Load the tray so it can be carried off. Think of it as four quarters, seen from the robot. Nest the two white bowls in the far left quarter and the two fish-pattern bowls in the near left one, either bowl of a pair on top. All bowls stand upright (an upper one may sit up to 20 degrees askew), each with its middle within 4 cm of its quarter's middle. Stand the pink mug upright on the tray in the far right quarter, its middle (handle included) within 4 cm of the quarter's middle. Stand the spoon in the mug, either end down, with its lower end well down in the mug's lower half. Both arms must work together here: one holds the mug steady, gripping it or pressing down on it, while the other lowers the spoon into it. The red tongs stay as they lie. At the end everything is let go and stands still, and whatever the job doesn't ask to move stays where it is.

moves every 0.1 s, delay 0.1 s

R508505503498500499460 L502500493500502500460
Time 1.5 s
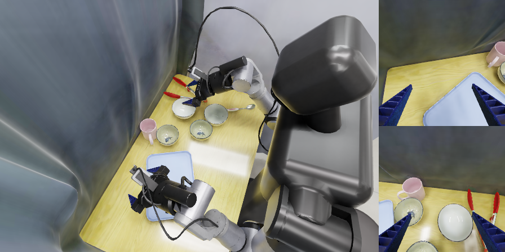C559 R493692407421558519523499597104e596688377 L452693307430558542552502585104e547689254

R516511505497500498460 L505499486499505499460
R527519512495501496460e533495517 L507499473498506498460e496490455
R533523513493501496462e543492522 L508498468498508498462e499486447
R542528518493502495474 L510499459497510498474
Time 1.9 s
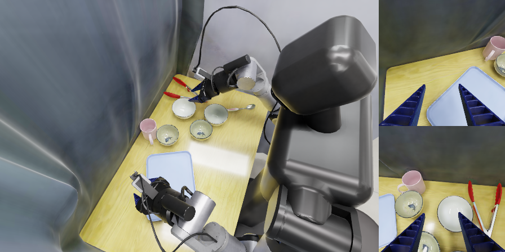C559 R502699410423562514523506597042e606686381 L456693299436560549561501579043e546685241

R547532518491502494490 L512498455498511498490
R549534521491502493500e543486506 L512499450497511497500
R548534521491502494500e541483507 L513500449497512497500
R548533520491502494500 L512500452497511497500
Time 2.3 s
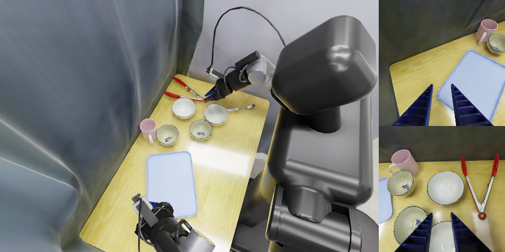C559 R519710415427568507524517596032e621682383 L461691284448563558575501566033e548679226

R548533519491502493500 L511500454498509497500
R540527517492502494500 L509499463498508498500
R534523515493502496500 L507501468498506497500
R523516510496501497500 L505500479499505498500
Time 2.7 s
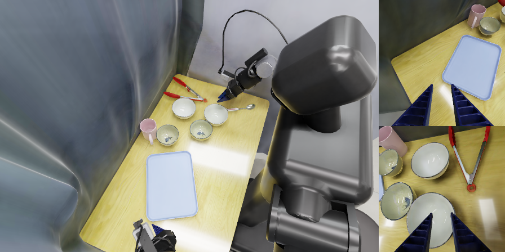C559 R536722421433574499527527593032e631677384 L466691268459566563584501554033e551672216

R517512508497501497500 L503500484499503499500
R507505503 L503501492
R504503502 L501501496
hold
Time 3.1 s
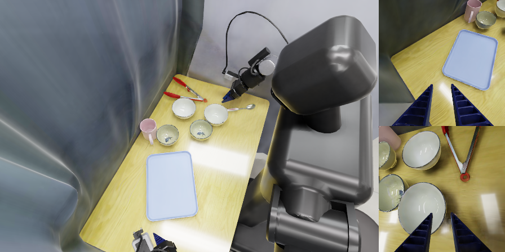C559 R541726424435576496529529591032e633676385 L467690263462567564586500551033e550669214

hold
R497509500
R494517500
R489524497
R488528497
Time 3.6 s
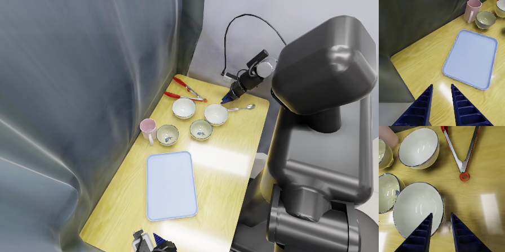C559 R540730424435576497529529591032e631677384 L467691263462567564586500551033e550669214

R490523497
R493517498
R495508499
R498503498
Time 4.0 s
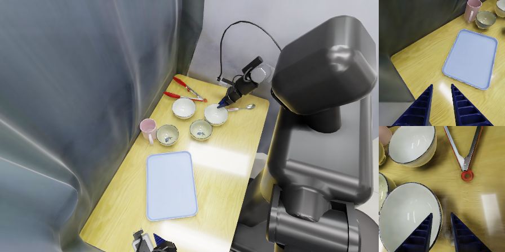C559 R536738424435576497529529591032e628679383 L467691263462567564586500551033e550669214

hold
hold
hold
R499501499500500500467
R499501500500500500467
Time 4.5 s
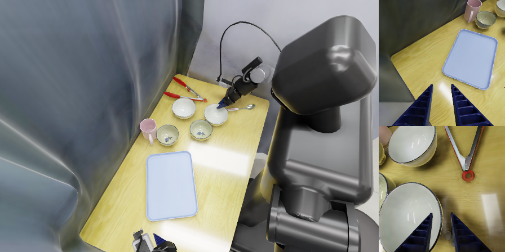C559 R536739423435576496529529591025e628679383 L467691263462567564586500551033e550669214

R499500500500500500482
R500499500500500501494
R499499500500500501494
R500500500500500500494
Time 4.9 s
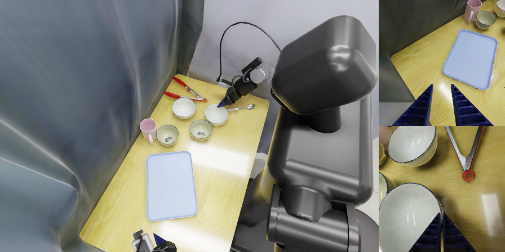C559 R536739423435575496528529591006e628679383 L467691263462567564586500551033e550669214

R500488501
R499477500
R495461496
R492453489
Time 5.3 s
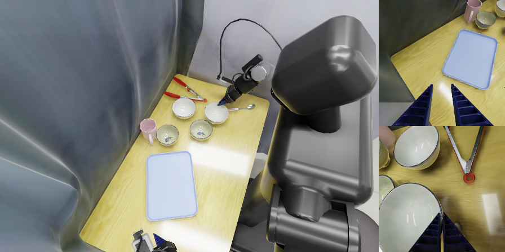C559 R536733422435576496529530591006e628679385 L467691263462567564586500551033e550669214

R480456474502497501494
R471463461502495501494
R464478448500493501494
R462490446500494501494
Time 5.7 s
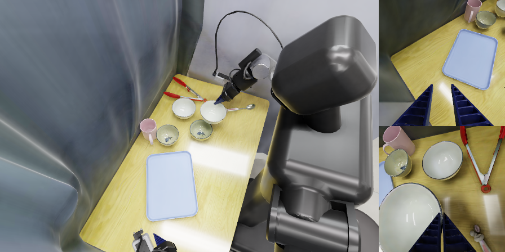C559 R527717411435576495527529592006e625680386 L467691263462567564586500551033e550669214

R462499443500494501494
R462501441500493501494
R463503441499494501494
R462502442499494501494
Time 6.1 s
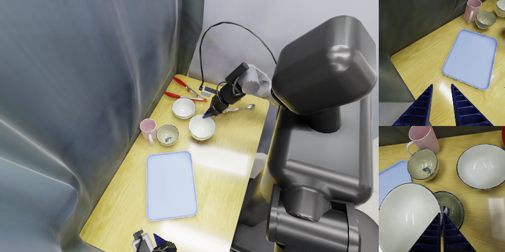C559 R512717389436576491520528594006e612685383 L467691263462567564586500551033e550669214

R463504442499494500494e468504501
R463504443500494500494e467502505
R464505445501493501494
R464504443499494501494
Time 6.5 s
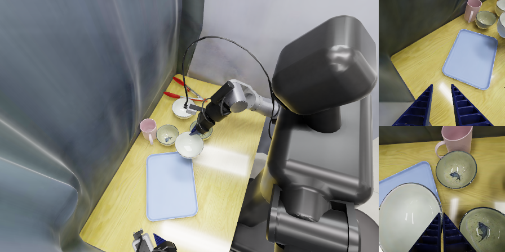C559 R497719367436576486514529595006e598687381 L467691263462567564586500551033e550669214

R464504443499494500494e458498493
R464504443500494500494e456494496
R464505446501494500494
R464505444500494500494
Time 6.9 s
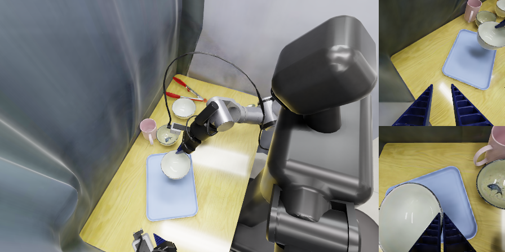C559 R481721344437576481507529595006e582686376 L467691263462567564586500551033e550669214

R479503468500497500494e472491498 Le500500500
R495502490e487493515 Le500500500
R485506481502497500494
R485504477500497501494e480491499 Le500500500
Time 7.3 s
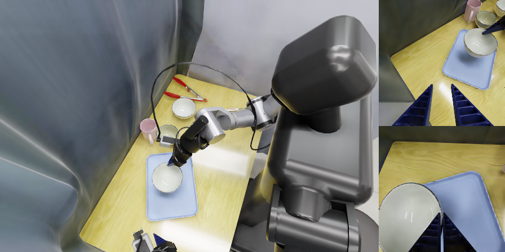C559 R473722332438576479503529596006e571683374 L467691263462567564586500551033e550669214

R494500488e488493509 Le500500500
R485507482501498500494
R485504477e479489495 Le500500500
R486509474500497500494e479488495
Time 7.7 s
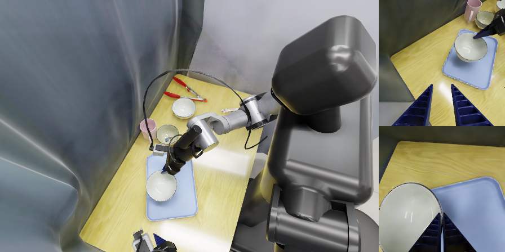C559 R467724323438575477501530595006e563680374 L467691263462567564586500551033e550669214

R491511490e485490501 Le500500500
R497504493e491493505 Le500500500
R490509488501498500494
R489516486
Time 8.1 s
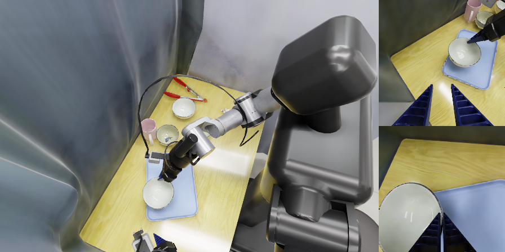C559 R464727318439576476499529596006e557676374 L467691263462567564586500551033e550669214

R496518490
R500512499e494495506
R501504498e494494508
R498499501
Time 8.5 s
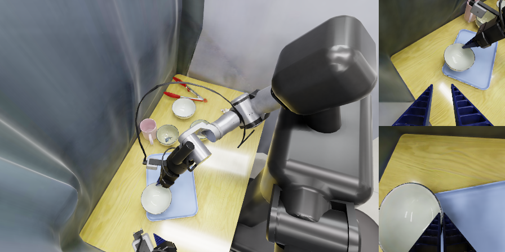C559 R462732315440576475498529596006e555674372 L467691263462567564586500551033e550669214

hold
hold
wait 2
R499507500
R497514499
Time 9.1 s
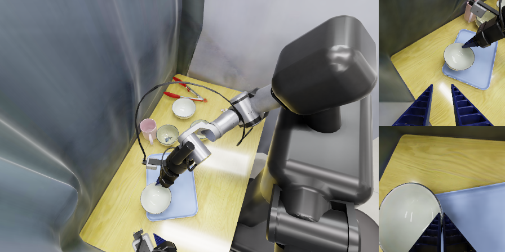C559 R461732315439576475498529596006e554673372 L467691263462567564586500551033e550669214

R499515499
R500511499e493493506
R501506499e493493508
R499502501
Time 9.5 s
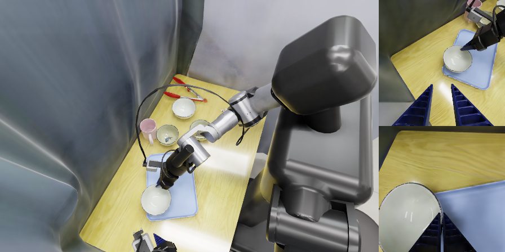C559 R461737315440576475498530595006e553672372 L467691263462567564586500551033e550669214

R500500500
hold
hold
hold
R501500499500500500526
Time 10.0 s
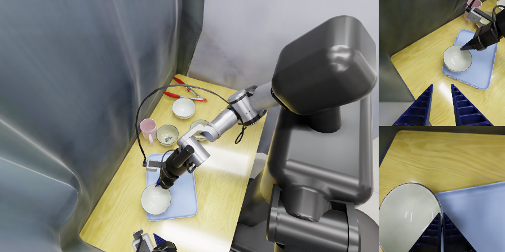C559 R461737315439576475497529596006e552672373 L467691263462567564586500551033e550669214

R500500499500500500526
R501500501500500500519
Re493492509
R504491503e493490516
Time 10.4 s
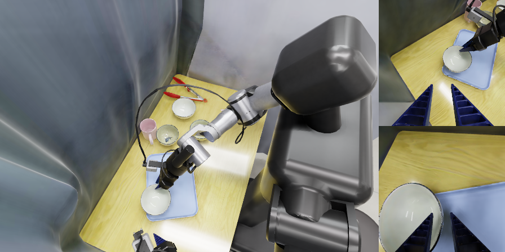C559 R461737315439575475498530595031e552671374 L467691263462567564586500551033e550669214

R505480506
R511469513500501501500
R515463523500502500500
R518467538500504500500
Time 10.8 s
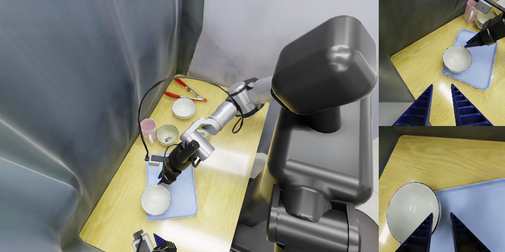C559 R465728320439576477499529596031e552669383 L467691263462567564586500551033e550669214

R520473548499507501500
R521486556499508501500
R520493556499508501500
R520501559500509500500
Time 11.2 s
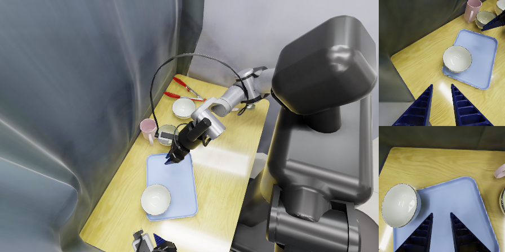C559 R473720340437575482508529595031e561668399 L467691263462567564586500551033e550669214

R519503559500509500500
R518504560500509500500
R518504560500509500500
R518504560500509500500e540495520
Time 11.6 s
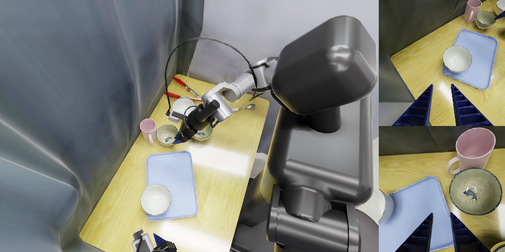C559 R482721368435575492521529593031e578665413 L467691263462567564586500551033e550669214

R518504560499510500500e539494516
R519504561499510500500
R519504562500509500500
R518504561501509500500
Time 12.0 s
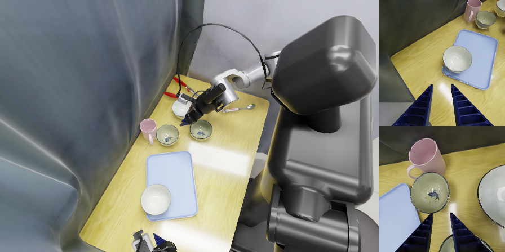C559 R489723390434575498532530590031e592661420 L467691263462567564586500551033e550669214

R518505563501510500500e529487509
R519506562500509500500e527488507
R519506562500509499500
R516504555501509499500
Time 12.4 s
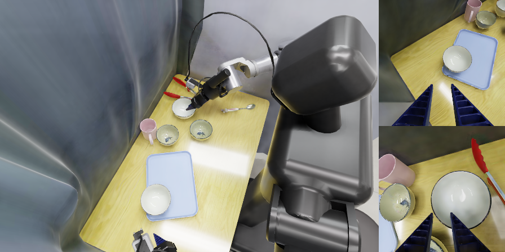C559 R496725414435575506543530585031e603655425 L467691263462567564586500551033e550669214

R513503546501507500500
R510503532501505500500
R508502526501504500500
R503500513
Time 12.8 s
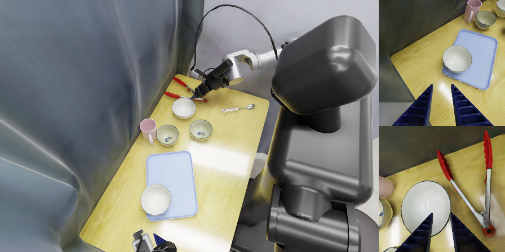C559 R501726431436575513551530581031e607650427 L467691263462567564586500551033e550669214

R502500507
hold
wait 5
R497508501
R494517501
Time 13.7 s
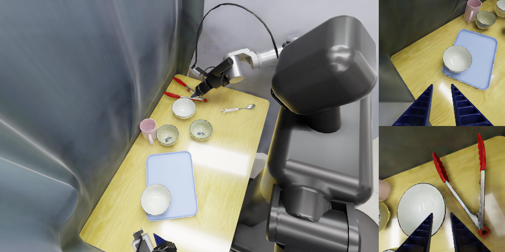C559 R502726433436575514551529581031e607650426 L467691263462567564586500551033e550669214

R492526499
R491529500
R493524499
R496518499
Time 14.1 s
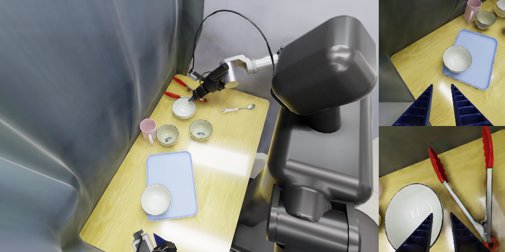C559 R498737433436575514551529581031e603656424 L467691263462567564586500551033e550669214

R497509499
R499504499
hold
R500501498
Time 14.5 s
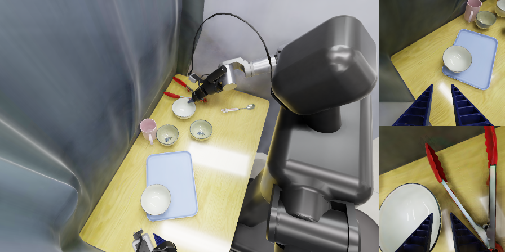C559 R497739434436575514551529581031e602657423 L467691263462567564586500551033e550669214

R500501497
R500501497
R500501498
hold
hold
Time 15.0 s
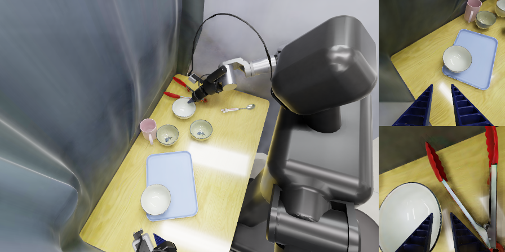C559 R498739433436575514551529581031e602658423 L467691263462567564586500551033e550669214

hold
R500500499500500500468
R500500499500500500468
R500500500500500500483
R500500501500500500495
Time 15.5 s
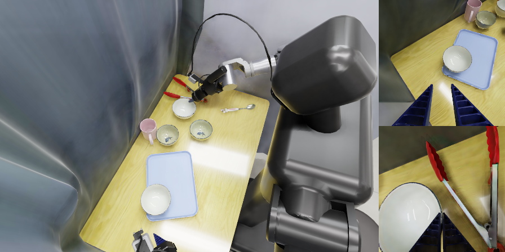C559 R497739433436575514551529581005e602658423 L467691263462567564586500551033e550669214

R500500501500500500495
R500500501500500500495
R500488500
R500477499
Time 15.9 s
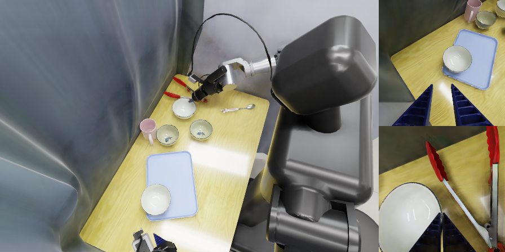C559 R498739433436576513551529581005e602657423 L467691263462567564586500551033e550669214

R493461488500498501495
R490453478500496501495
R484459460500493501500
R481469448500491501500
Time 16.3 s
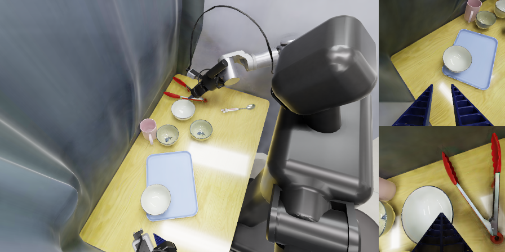C559 R495723425436576511548528583000e602653426 L467691263462567564586500551033e550669214

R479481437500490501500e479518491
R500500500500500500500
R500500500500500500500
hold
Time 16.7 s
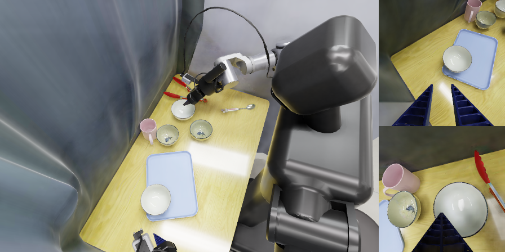C559 R491719414435576507542529586000e598655425 L467691263462567564586500551033e550669214

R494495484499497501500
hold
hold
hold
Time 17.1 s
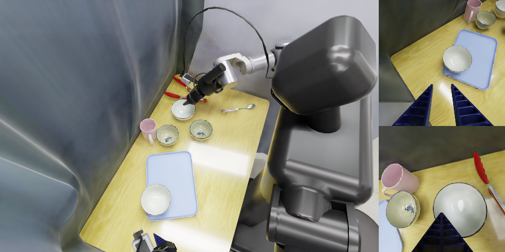C559 R490718412435576506541528587000e598654425 L467691263462567564586500551033e550669214

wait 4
R503503509500499500532
R505506517500497500532
R509511529500496500522
R511513536500495500500
R513515538500495500500
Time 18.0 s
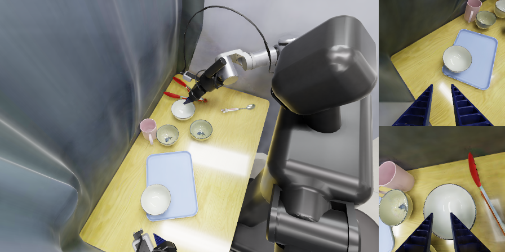C559 R493721420434575502535529589031e600651427 L467691263462567564586500551033e550669214

R512514535500495500500
R509511526
R506506519500499500500
R502502507
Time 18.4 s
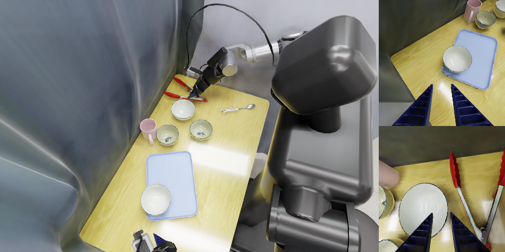C559 R497726432434575497529529591031e602646429 L467691263462567564586500551033e550669214

R500501505
hold
hold
R499500498
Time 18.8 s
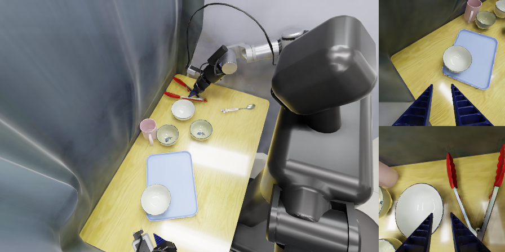C559 R498726433435576497529529591031e602646429 L467691263462567564586500551033e550669214

R499500498
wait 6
R498509499
R495517499
R493525499
R491527501
